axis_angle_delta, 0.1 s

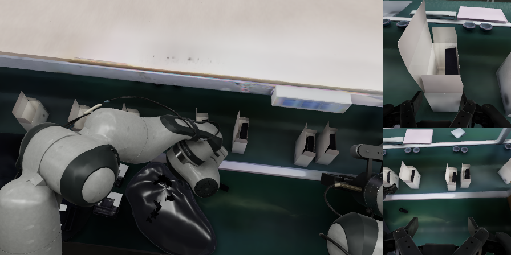R 348 -374 387, 48 1 -88, -3 -100 -2, 89. L 575 -2 45, 74 9 -67, 12 -99 0, 69. Camera 47 -2 1130, 48 3 -88, 11 -99 2

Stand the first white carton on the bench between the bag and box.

left position: 0.5 -0.7 -0.7; rotation: 0.73 -0.12 -0.67 0.4; gripper: 6.9
